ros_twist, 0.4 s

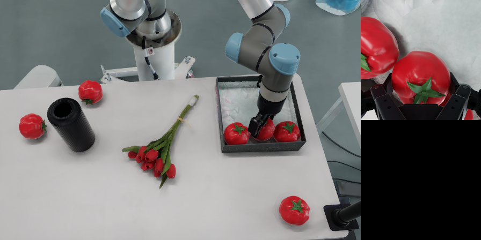R 292 547 44, 15 7 -99, -93 35 -12, 79. Camera 834 496 973, -44 -19 -88, -41 91 1

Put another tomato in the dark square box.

twist: {linear: {x: 0.024, y: 0.011, z: -0.001}, angular: {x: 0.00, y: 0.00, z: 0.00}}
gripper: {position: 0.039}
